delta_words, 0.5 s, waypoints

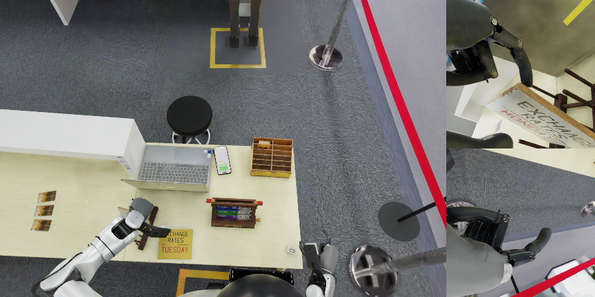R 361 1210 238, -33 42 85, 92 -9 39, 90, tips 82 46 136, 79 153 144, 46 91 76, 21 106 83, 1 113 79. L -343 1221 327, -45 89 0, -22 -12 -97, 49, tips 61 -96 113, 59 -147 127, 32 -104 59, 13 -114 66, -8 -116 61. Camera 1385, 0 88 47, 100 0 0

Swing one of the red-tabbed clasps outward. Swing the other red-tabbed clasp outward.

R left 25 up 9 away 17 tipnear 3 ccw 7 tipright 3 close 12t498511500i498494501 L right 19 up 20 away 4 tipaway 1 tipright 3 open 4t500500500i500500500
